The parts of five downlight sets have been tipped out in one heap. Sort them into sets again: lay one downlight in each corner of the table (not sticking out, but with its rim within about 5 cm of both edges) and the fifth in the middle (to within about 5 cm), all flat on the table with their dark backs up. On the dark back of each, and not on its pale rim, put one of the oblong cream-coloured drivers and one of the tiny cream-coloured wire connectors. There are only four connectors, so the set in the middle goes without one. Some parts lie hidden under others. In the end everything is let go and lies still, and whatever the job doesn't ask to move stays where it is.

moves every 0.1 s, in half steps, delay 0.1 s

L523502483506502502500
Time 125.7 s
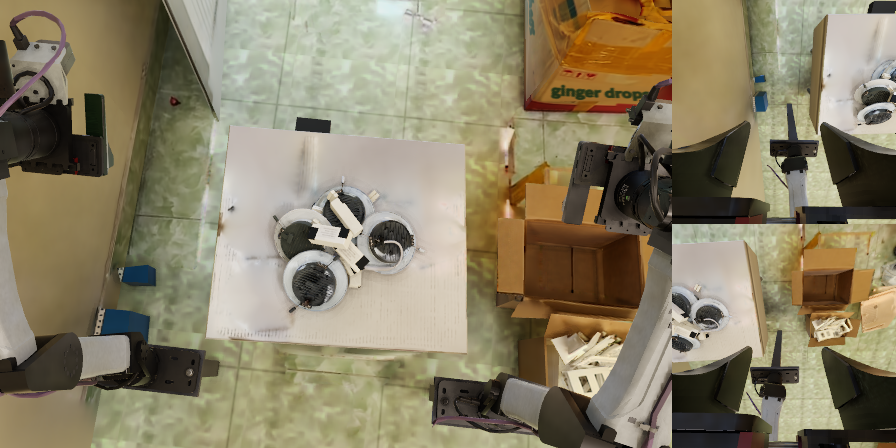C575 R588681304507587548599499488087 L410682323504588547599501490087

L546504464512504503500
L550500459514504505500
L552492459520504505500
L550498467522502505500
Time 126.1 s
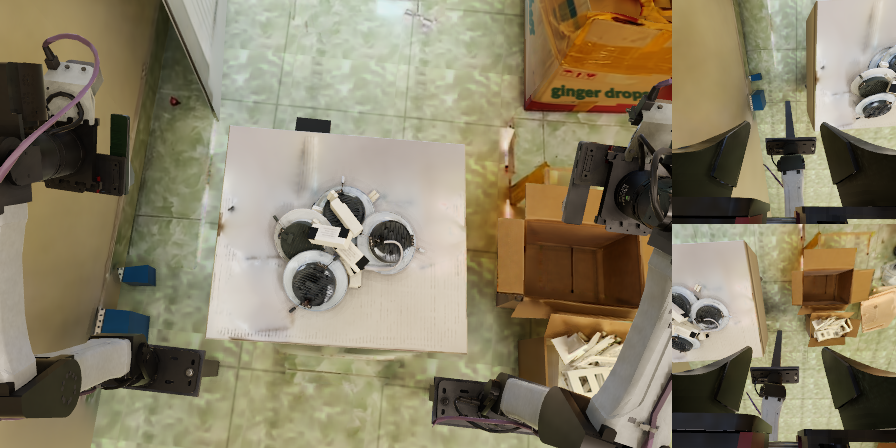C575 R588681304507588548599499488087 L419685317506587549599502484087

L556516467518502505500
L557524469518502503500
L555524473520502503500
L551524477522500501500
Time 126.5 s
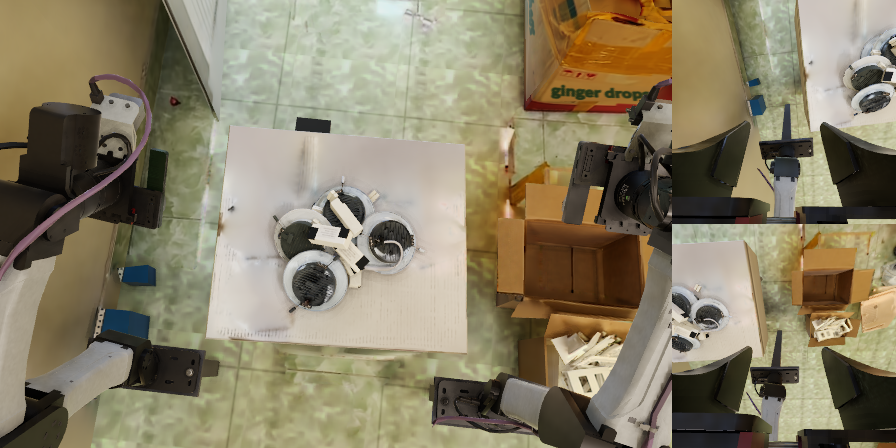C575 R588681304507588548599499488087 L430691309509585551597505475087

L551528481522502501500
L549532484524500499500
L549536486524500499500
L530516497522496497500
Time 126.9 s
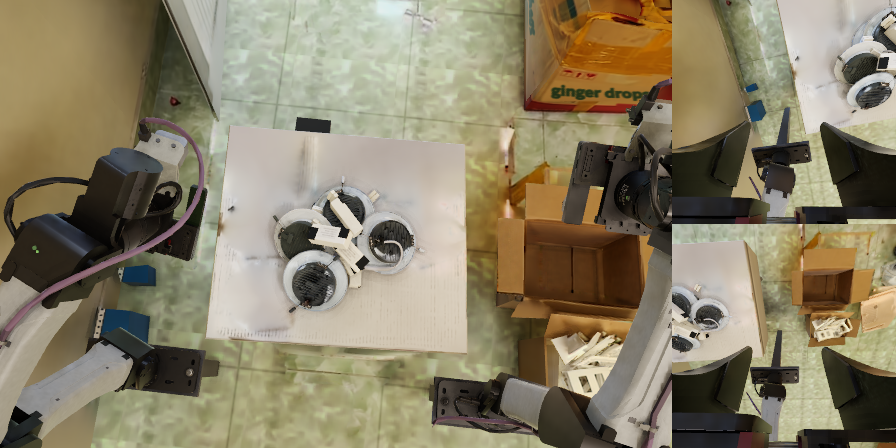C575 R588681304507588548599499488087 L440700302511583554594509467087

L530514501522496495500
L538520498522496495500
L549534486522502497500
L536520492518500497500
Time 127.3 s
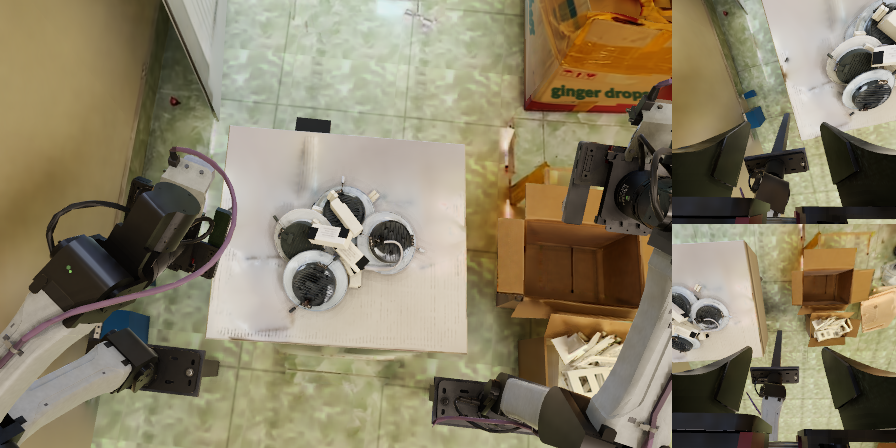C575 R588681304507588548599499488087 L447707299514581557592511462087

L534516498520496495500
L540520498520496495500
L551536487520502497500
L540526492516500497500
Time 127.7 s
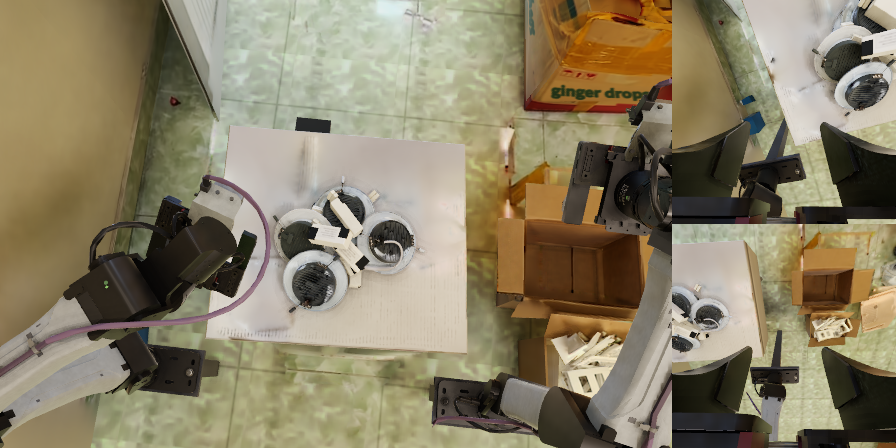C575 R588681304507588548599499488087 L454714295516578560590514458087

L540526496516498497500
L546530496516498497500
L553544487516502499500
L542534492516500499500
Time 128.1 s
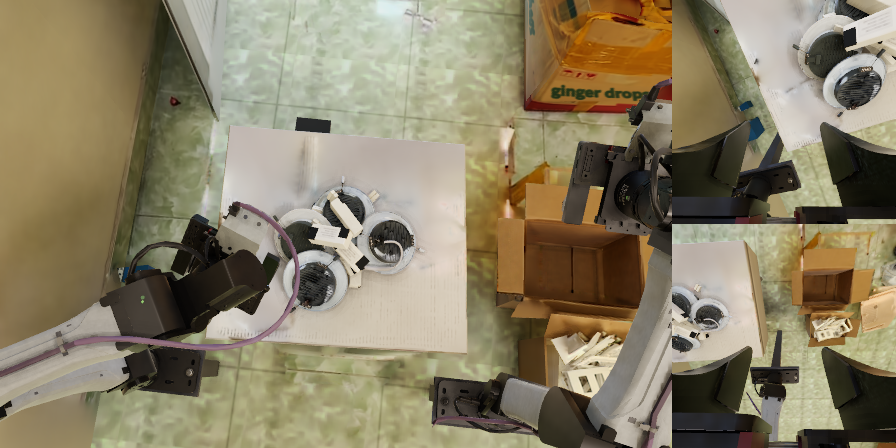C575 R588681304507588548599499488087 L461722291518577562587517453087

L544530494518500497500
L550530492520500495500
L559540483520504495500
L542528492516500495500
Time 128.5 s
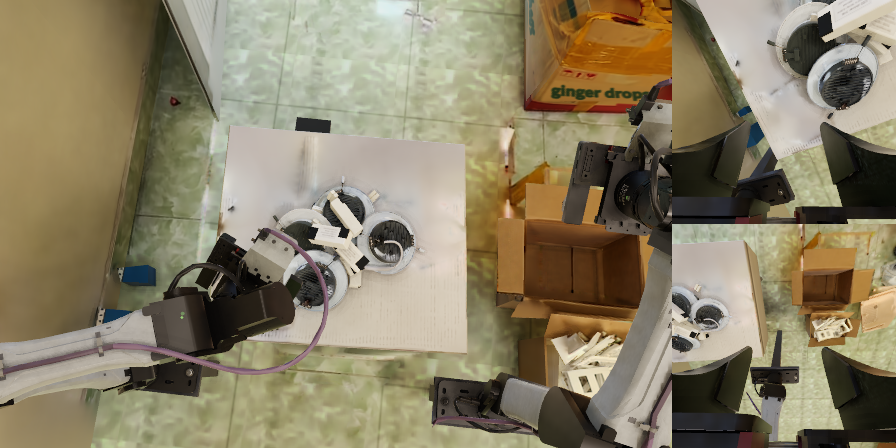C575 R588681304507588548599499488087 L469730286520574564583521449087

L546522492516500493500
L554520489518502493500
L561530479518506495500
L565520479518506495500
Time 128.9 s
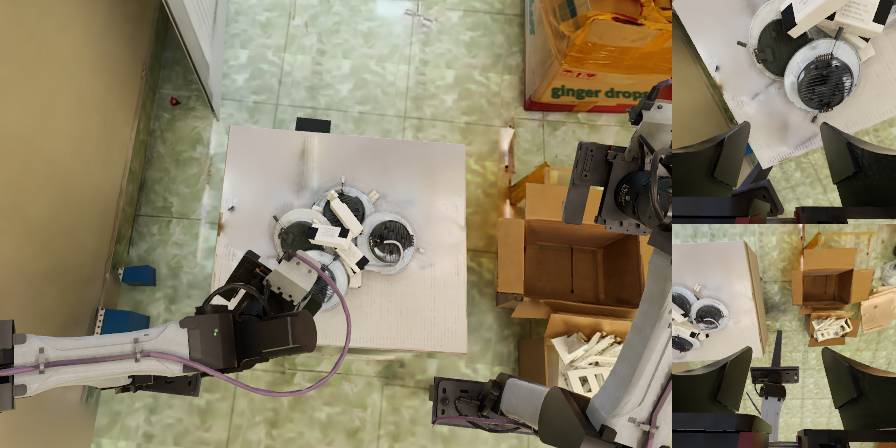C575 R588681304507588548599499488087 L477737282524572565580523445087

L563502487515502489500
L562488493515500487500
L560476497513498485500
L548480506511498487500
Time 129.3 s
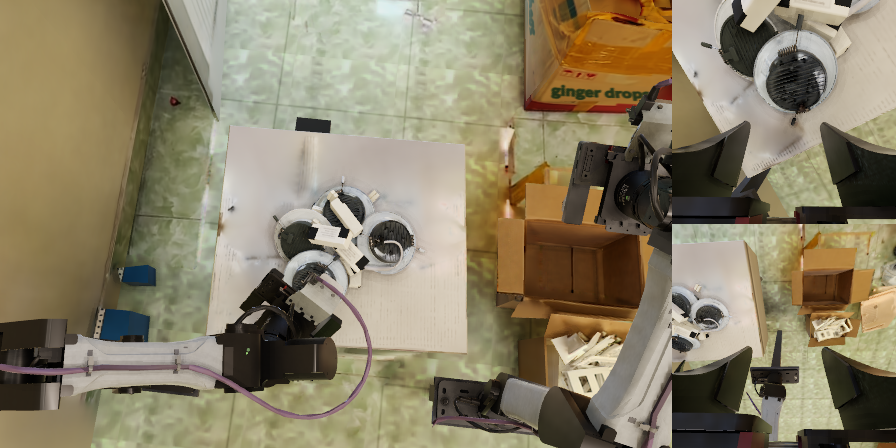C575 R588681304507588548599499488087 L483741278527570566578525442087

L531488511510498492500
L517496513508498498500
L509500516508498500500
L505498514508498502500
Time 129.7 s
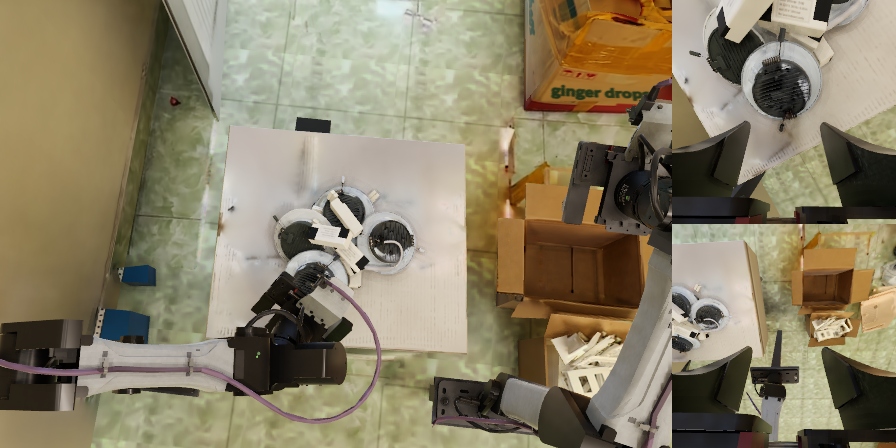C575 R588681304507588548599499488087 L487742278529569567578523442087

L501500514508500504500
L495504514506500506500
L491510516504500508500
L489510517504500508500
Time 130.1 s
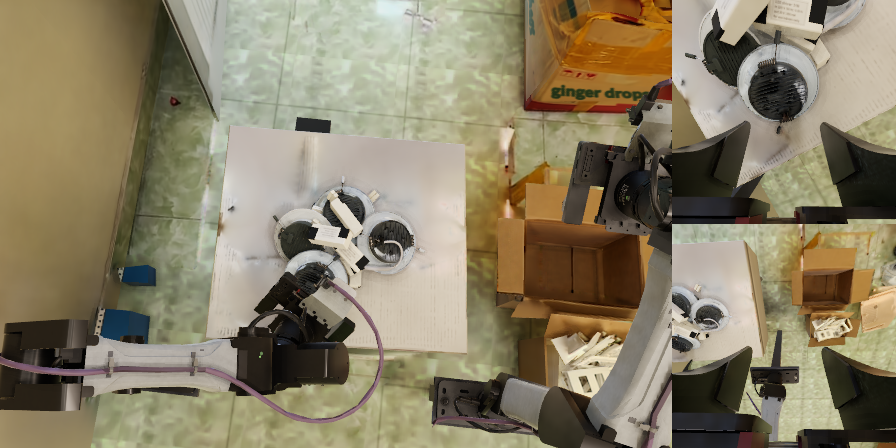C575 R588681304507588548599499488087 L488742278529568567578523442087

L489508515504500508500
L492506508504500506500
L494504508504500506500
L492504508504500506500
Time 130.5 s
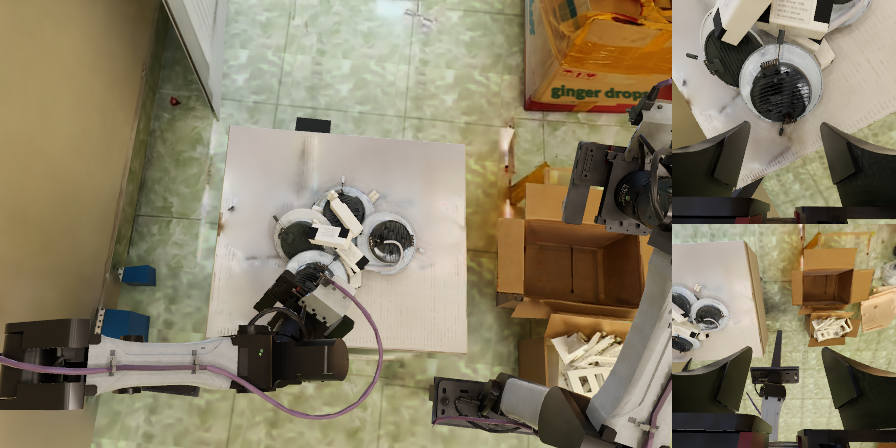C575 R588681304507588548599499488087 L487743279529569567578524442087

L492502508504500506500
L492500508504500506500
L492502508504500506500
L492500508504500506500
L492500508504500506500
L492500508504500506500
L492502508504500506500
L492500508504500506500
L492500508
L492500508
